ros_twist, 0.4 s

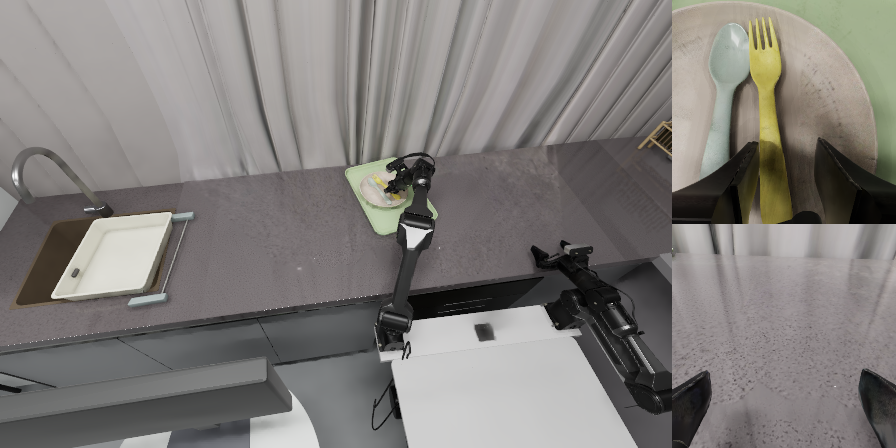R 182 -284 53, 96 5 -26, 6 -100 2, 100. L 528 173 39, 48 21 -85, 44 -90 2, 36. Camera -316 506 954, 60 -7 -80, -11 -99 0

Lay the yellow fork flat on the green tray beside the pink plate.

right_twist: {linear: {x: 0.000, y: 0.000, z: 0.000}, angular: {x: 0.00, y: 0.00, z: 0.00}}
right_gripper: {position: 0.100}
left_twist: {linear: {x: 0.023, y: 0.013, z: -0.042}, angular: {x: 0.00, y: 0.04, z: 0.05}}
left_gripper: {position: 0.035}
